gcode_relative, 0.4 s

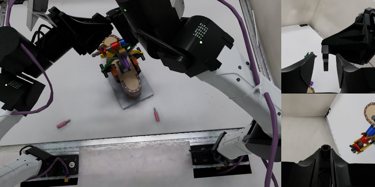R 315 12 395, 84 29 -45, -32 -39 -86, 18. L 300 45 387, 62 -77 12, -71 -49 51, 44. Camera -30 -28 804, 33 -1 -94, -7 -100 -1

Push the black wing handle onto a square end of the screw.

T1 G91 G1 X-0.4 Y-0.1 Z0.4 A0.1 B0.0 C0.2 S0.0
T2 G91 G1 X-0.7 Y0.0 Z1.4 A0.3 B-0.2 C0.0 S43.6
